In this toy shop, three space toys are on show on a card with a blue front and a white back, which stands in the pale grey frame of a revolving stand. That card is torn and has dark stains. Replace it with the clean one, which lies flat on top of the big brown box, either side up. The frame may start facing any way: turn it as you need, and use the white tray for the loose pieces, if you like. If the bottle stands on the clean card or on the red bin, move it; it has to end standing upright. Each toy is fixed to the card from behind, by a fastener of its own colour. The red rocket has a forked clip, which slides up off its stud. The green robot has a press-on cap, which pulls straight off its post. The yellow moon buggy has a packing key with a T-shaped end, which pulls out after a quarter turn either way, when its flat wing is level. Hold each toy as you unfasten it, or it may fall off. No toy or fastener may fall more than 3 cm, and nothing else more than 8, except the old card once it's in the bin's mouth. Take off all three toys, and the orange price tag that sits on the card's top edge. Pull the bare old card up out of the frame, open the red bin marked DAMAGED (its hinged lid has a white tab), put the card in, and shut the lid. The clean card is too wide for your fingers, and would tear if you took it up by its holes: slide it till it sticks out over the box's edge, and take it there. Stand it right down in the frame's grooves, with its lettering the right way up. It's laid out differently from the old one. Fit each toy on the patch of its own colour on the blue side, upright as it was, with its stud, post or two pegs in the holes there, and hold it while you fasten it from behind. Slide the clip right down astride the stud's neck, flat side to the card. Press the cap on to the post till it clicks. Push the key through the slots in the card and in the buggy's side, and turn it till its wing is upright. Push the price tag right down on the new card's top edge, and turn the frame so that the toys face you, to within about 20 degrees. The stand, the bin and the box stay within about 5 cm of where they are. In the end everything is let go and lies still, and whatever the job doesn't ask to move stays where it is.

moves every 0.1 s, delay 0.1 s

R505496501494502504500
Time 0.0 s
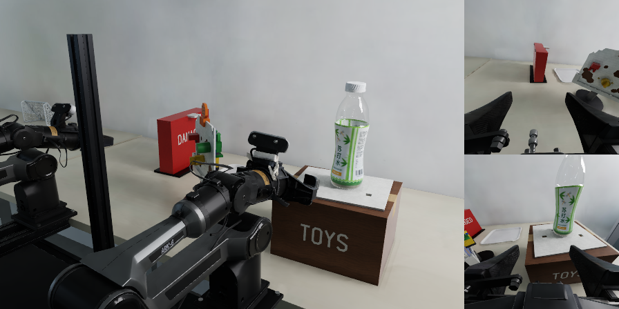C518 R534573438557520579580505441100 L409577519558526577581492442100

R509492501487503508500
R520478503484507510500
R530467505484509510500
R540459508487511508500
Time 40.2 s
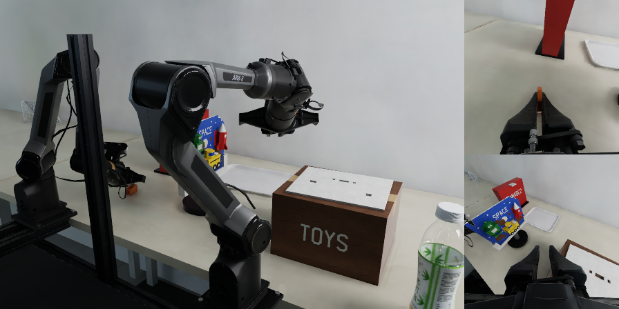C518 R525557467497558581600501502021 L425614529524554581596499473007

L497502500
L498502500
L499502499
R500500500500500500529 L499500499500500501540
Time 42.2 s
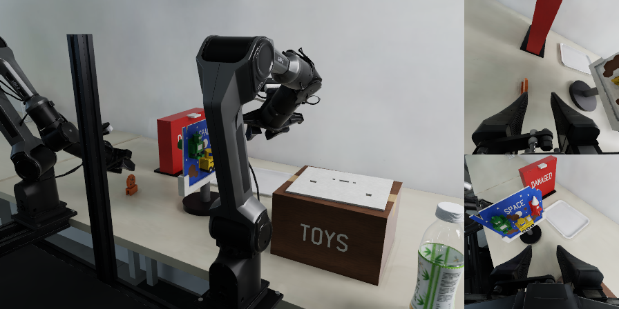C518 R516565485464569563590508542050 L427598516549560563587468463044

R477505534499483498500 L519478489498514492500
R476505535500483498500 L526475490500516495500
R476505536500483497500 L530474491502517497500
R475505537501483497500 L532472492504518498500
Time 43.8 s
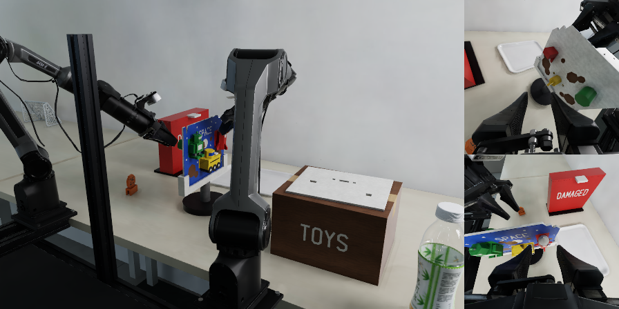C518 R498568513445570545564501577050 L461578512575562521546473415044

L530482510508525502500
L526484510509525502500
L523485510509525501500
L514489506507518500500
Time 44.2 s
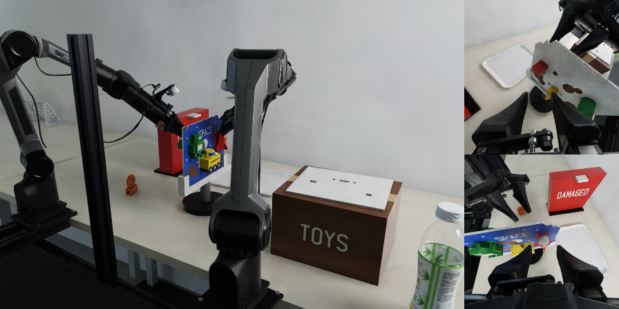C518 R498568513445570545564501577050 L471575516577564505523481404044

L512490506506517500500
L511490507506517500500
L510490507506516499500
L508490506506516499500
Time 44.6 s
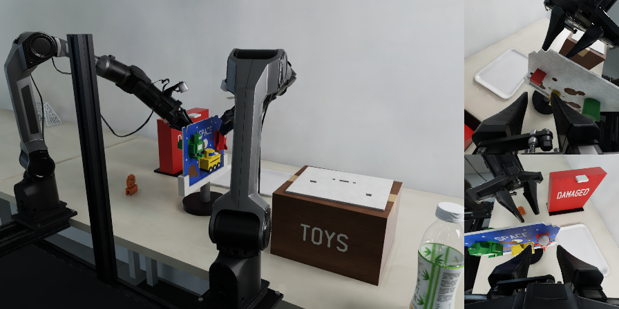C518 R498568513445571545564501577050 L477573519575566492501487401044

L507491505506515499500
L506491505506515499500
L504492504505511499500
L504492504505514498500
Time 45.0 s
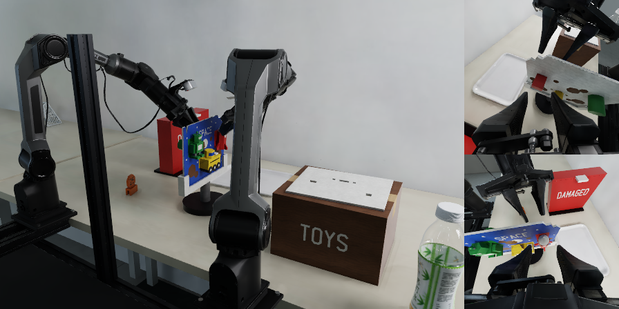C518 R498568513445571544564501577050 L479573521572567483485491401044

L504491505506518498500
L503491504506516498500
L501492502506518498500
L501492501507520499500
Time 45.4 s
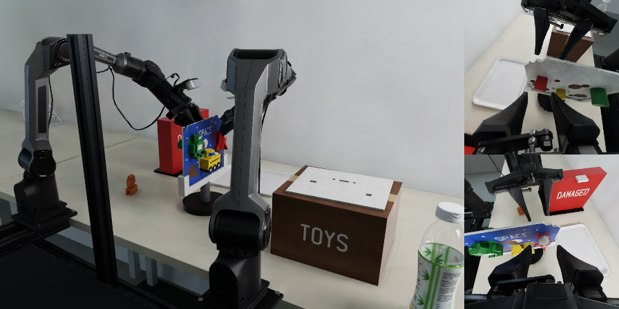C518 R498568513445571544564501577050 L480572523569568474469495405044

L500493501505516498500
L499493500503509498500
L499493500502504498500
L500492500502502498500
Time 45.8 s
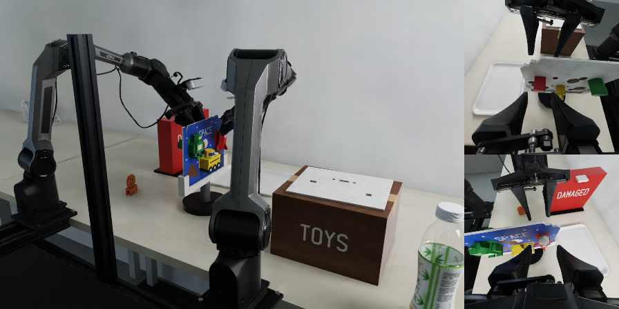C518 R498568513445571544564501577050 L481572523565569467456498410044

L500492500
L500493500
L500493500
L500494500
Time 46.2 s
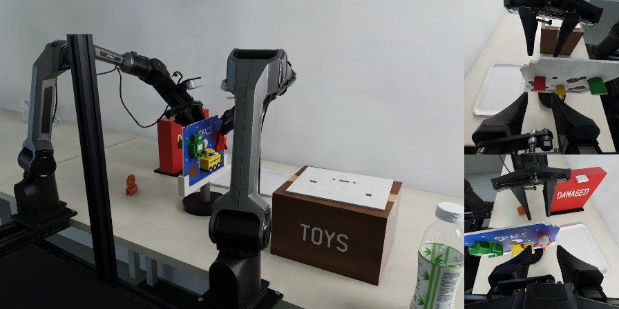C518 R498568513445571544564501577050 L480572523564569467455499411044

L500495500
L500496500
L500496500
L500497500
L500498500
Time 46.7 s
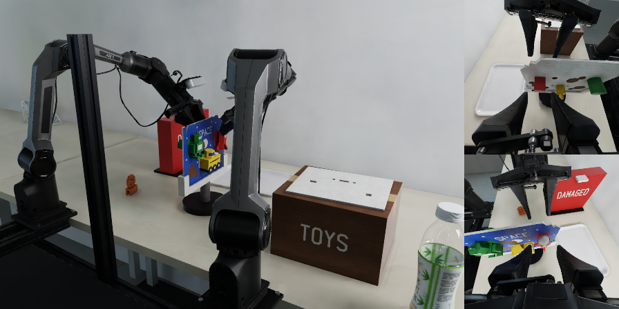C518 R498568513445571544564501577050 L480571523565569467454500411044

hold
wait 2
R497505503500498500500
R494509505500495499500
R495508505500496500500
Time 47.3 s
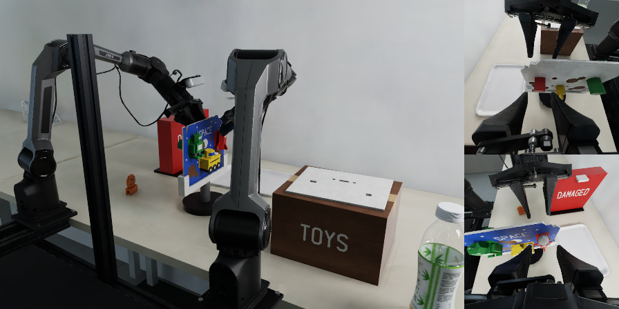C518 R498569513445571544563501577050 L480571523565569467454501411044

R494507504
R494506504
R493506505
R493506506
